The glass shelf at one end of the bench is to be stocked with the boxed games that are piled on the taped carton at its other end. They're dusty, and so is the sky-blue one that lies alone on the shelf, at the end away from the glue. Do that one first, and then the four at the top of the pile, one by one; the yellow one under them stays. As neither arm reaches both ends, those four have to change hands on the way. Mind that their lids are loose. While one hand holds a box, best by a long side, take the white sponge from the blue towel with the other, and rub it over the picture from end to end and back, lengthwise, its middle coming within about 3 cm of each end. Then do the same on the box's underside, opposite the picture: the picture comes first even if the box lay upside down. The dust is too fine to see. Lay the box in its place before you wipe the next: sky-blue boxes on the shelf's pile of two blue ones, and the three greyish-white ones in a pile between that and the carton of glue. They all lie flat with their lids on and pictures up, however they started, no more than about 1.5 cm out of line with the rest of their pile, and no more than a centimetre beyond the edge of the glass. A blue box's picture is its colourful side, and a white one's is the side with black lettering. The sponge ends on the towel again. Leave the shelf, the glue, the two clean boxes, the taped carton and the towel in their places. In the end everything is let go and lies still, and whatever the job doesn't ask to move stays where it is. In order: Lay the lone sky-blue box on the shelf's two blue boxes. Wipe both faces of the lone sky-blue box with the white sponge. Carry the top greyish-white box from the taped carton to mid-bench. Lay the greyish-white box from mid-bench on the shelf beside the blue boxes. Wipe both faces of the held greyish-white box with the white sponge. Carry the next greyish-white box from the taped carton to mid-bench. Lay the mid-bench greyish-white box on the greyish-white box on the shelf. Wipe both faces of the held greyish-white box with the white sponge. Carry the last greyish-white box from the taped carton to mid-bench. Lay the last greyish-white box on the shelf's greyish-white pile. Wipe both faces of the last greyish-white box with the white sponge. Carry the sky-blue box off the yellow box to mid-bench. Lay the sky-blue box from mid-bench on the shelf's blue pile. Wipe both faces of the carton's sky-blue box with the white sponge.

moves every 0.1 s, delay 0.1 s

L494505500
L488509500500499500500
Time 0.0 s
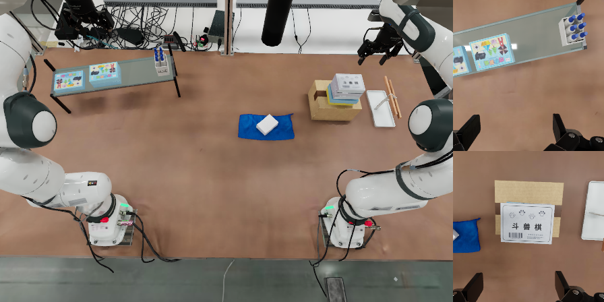C566 R656688431497599489600503503088e645616319 L389663435497600501600503500088e380616318

L476518500500497500500
L467524500500497500500
L465525499501497499500
L463526498501497499500
L464526496
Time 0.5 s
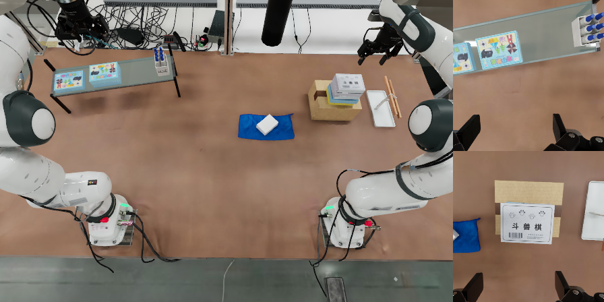C566 R656688431497599489600503503088e645616319 L380670436497600500600503505088e379616318

L465525495501498499500
L464526494501498499500
L464526493502497499500
L464525493502497499500
L464526493502497499500
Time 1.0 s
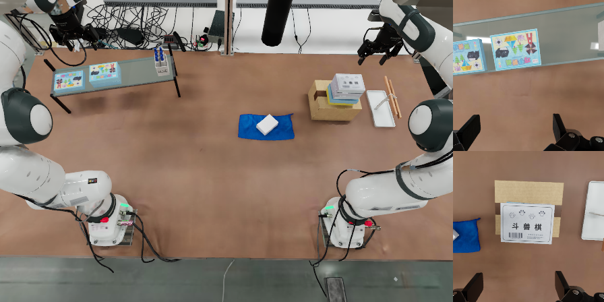C566 R656688431497599489600503503088e645616319 L364682437498600499599502511088e377616318

L464525493502497499500
L465525494502498499500
L465525495501498499500
L464526497501498498500
L464527499501498498500
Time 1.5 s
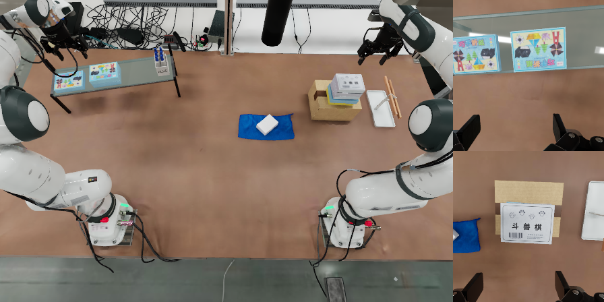C566 R656688431497599489600503503088e645616319 L352692435498600499599502516088e375616318

L475519501
L479518502501499498500
L483515503501499498500
L483514503
L484514502502499498500
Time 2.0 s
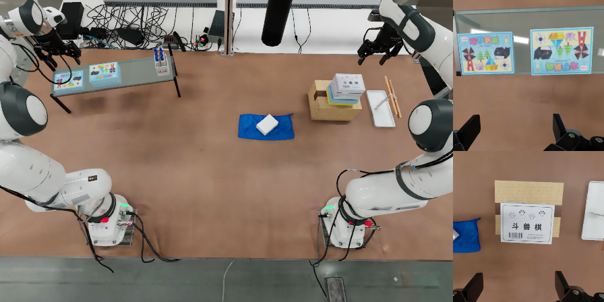C566 R656688431497599489600503503088e645616319 L341699434498600498598502519088e373616320

L486512502
L490509502
L492507502
L494505503
L494505503502500498500
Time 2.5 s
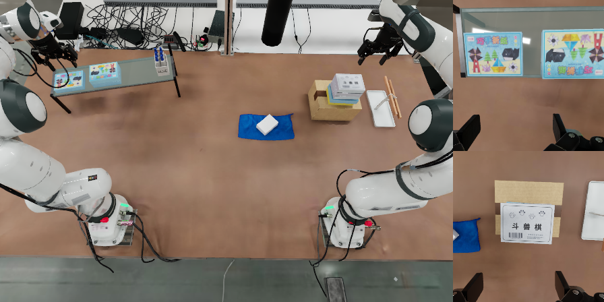C566 R656688431497599489600503503088e645616319 L335704434498600499598502521088e372617321

L494506503
L493506503
L496505503
L498503503
L500501503
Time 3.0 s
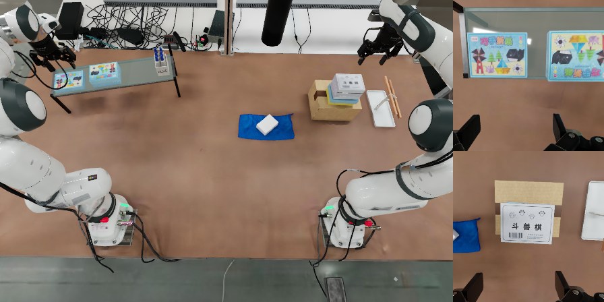C566 R656688431497599489600503503088e645616319 L333706434498600499597502522088e372617322

L501500503
L501500503
L501500502
hold
hold
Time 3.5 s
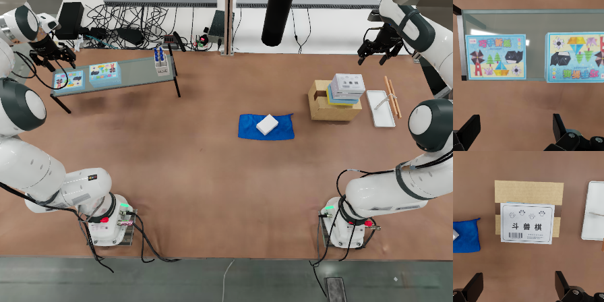C566 R656688431497599489600503503088e645616319 L333706435500600500598500521088e371617322

hold
hold
hold
L497503506500500500466
L493508512500500500466
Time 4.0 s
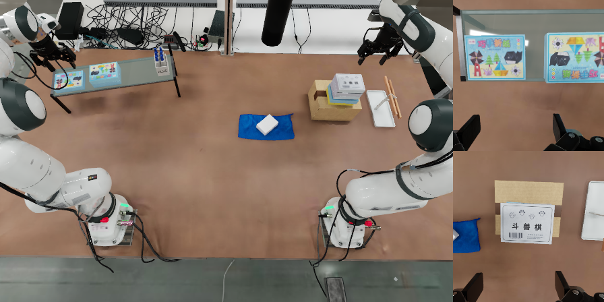C566 R656688431497599489600503503088e645616319 L333706435500600500598500521088e371617323

L487515522500500500466
L481522532500500500482
L479523537
L477525541
L477525544500500500500
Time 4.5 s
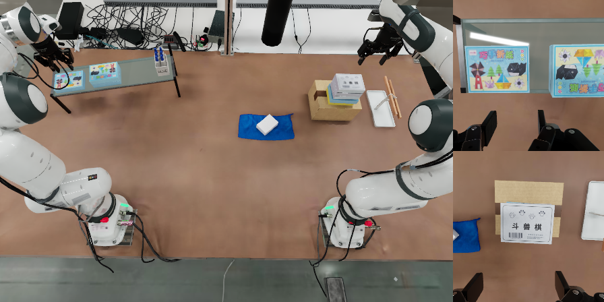C566 R656688431497599489600503503088e645616319 L329712441500600501598500521054e369620329

L476524545
L482516535
L482516535501501501500
L481517536
L479519540
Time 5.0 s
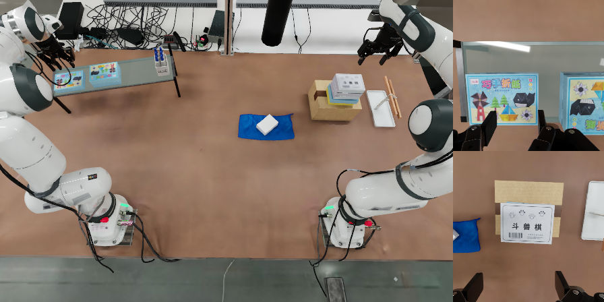C566 R656688431497599489600503503088e645616319 L322721454499600502598500521054e364627342

L483515532
L482519534
L482523535
L482523535501500500500
L484531531
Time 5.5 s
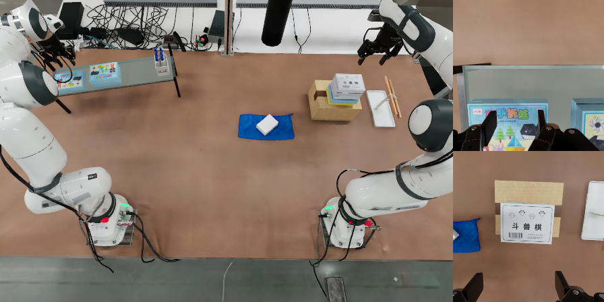C566 R656688431497599489600503503088e645616319 L317728464499600503598500521054e360635352

L486536527
L492535515
L496530505
L501518492
L504508483
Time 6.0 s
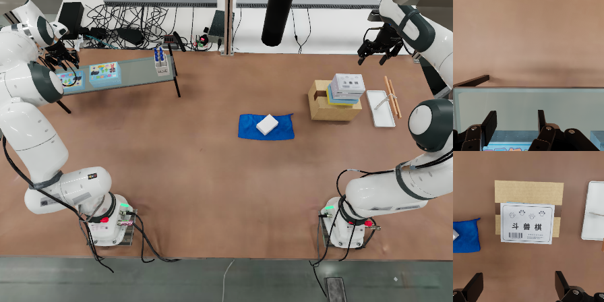C566 R656688431497599489600503503088e645616319 L313742469499600504598500521054e357642359

L505500482
L507496478
L508493477
L508492477
L508493479
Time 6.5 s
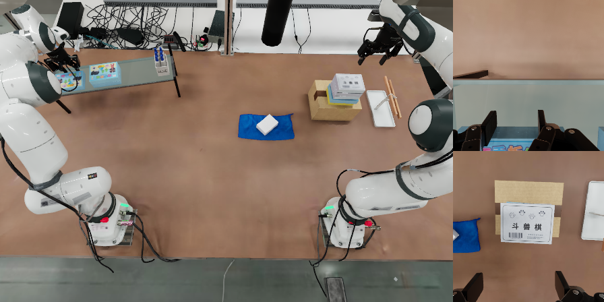C566 R656688431497599489600503503088e645616319 L313744465499600504598500521054e358640357

L507494481
L507495482
L506496482
L506496483
L505496485
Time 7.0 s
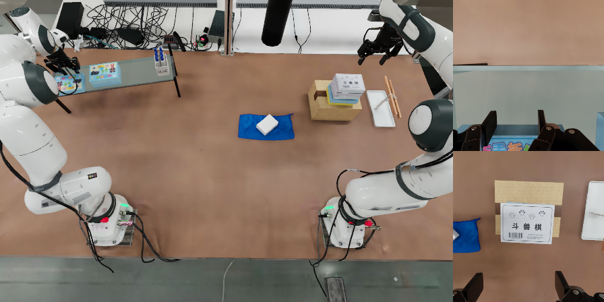C566 R656688431497599489600503503088e645616319 L314744461499600504598500521054e359636353

L505495486
L505495488
L504495490
L504495492
L503495493
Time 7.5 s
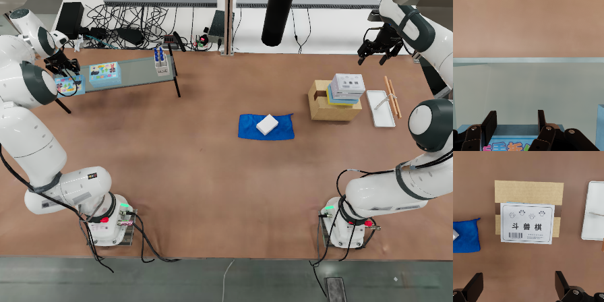C566 R656688431497599489600503503088e645616319 L315744459499600504598500521054e359635352

L503496494
L503496494
L503496494
L503496494
L503496494
L503496494
L502496496
L502497497
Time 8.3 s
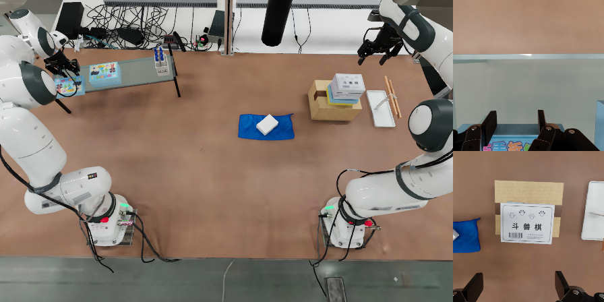C566 R656688431497599489600503503088e645616319 L315743458499600504598500521054e359634351

L501498499
hold
hold
hold
L500492501501500499513
L500483502501499498513
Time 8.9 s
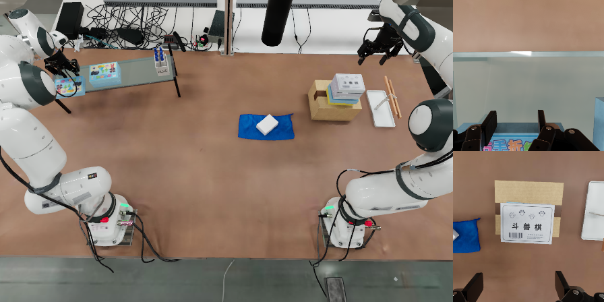C566 R656688431497599489600503503088e645616319 L315743457499600504598500521054e360633350

L500467501504497495513
L499454498507495492500
L498455489510492488500
L498460480512490486500
L501475470514489484500
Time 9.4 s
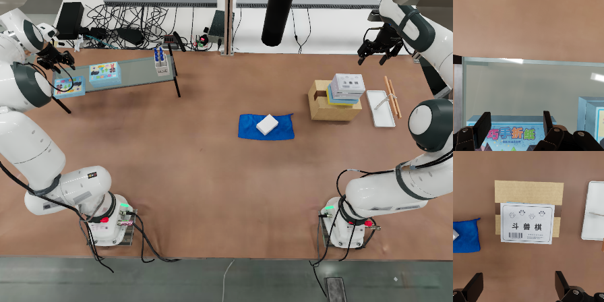C566 R656688431497599489600503503088e645616319 L314731458507599513596490526067e360629344

L503486466515488483500
L504494465516487483500
L504498465516487484500
L504498466516487484500
L504497468516487484500
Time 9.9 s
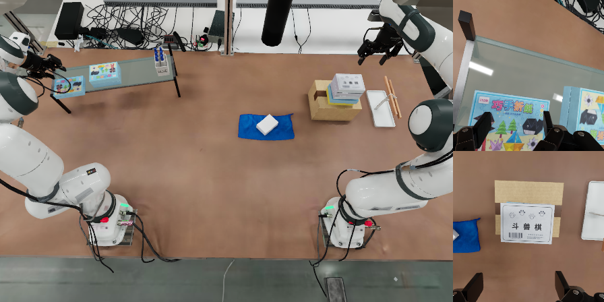C566 R656688431497599489600503503088e645616319 L313725446525590536585462536067e360622331

L504497470516487484500
L503497471516487485500
L503497472515487485500
L502497472515488484500
L503496473516488483500
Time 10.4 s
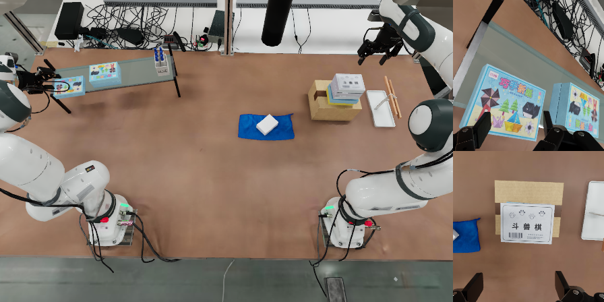C566 R656688431497599489600503503088e645616319 L313726435534573559568437539067e362618322

L503495474517489483500
L503497476517489483500
L503498478517489482500
L503500482517489482500
L503502484518489482500
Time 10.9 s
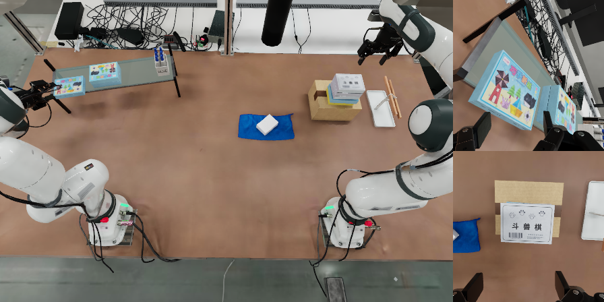C566 R656688431497599489600503503088e645616319 L312727425536551578545417533067e361617317

L502507488518489482500
L500513491518489482500
L498521495517489482500
L497525499516490483500
L496522502512493487500
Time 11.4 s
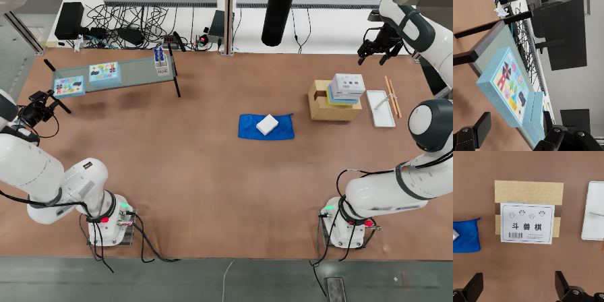C566 R656688431497599489600503503088e645616319 L313730419530524592522404518067e356619318

L496520504510494489500
L496515506509495491500
L497512506509496492500
L498511505508497492500
L499511504508497493500
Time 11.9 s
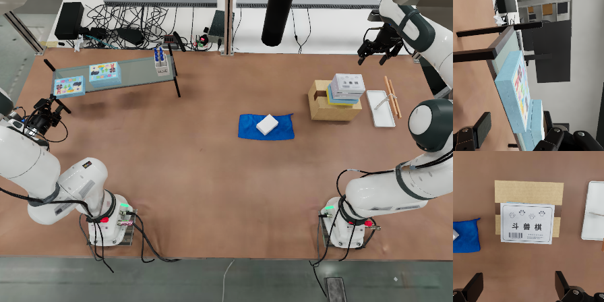C566 R656688431497599489600503503088e645616319 L312737418523511597509401509067e348624325

L499511504507497493500
L499511505507498493500
L500509505506498494500
L500506505505499496500
L500503506504500497500
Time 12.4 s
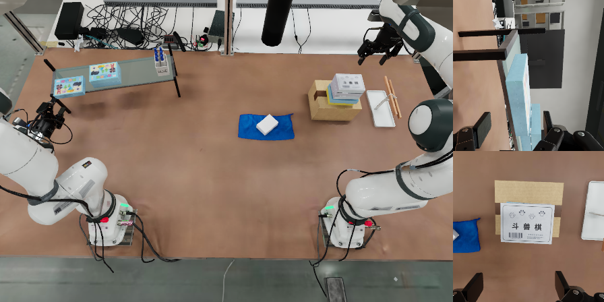C566 R656688431497599489600503503088e645616319 L312740418519504598502400504067e343628328

L501500506503501498500
L501499506503501498500
L501499506503501498500
L501499506503501498500
L501499506503502498500
L501500506503502498500
L501500506503502498500
L501500506503502498500
L501500506503502498500
L501501506502502498500
L501501506502502498500
L501501506502502498500
L502501510502502498500
L503502515502502498500
L504502523502501498500
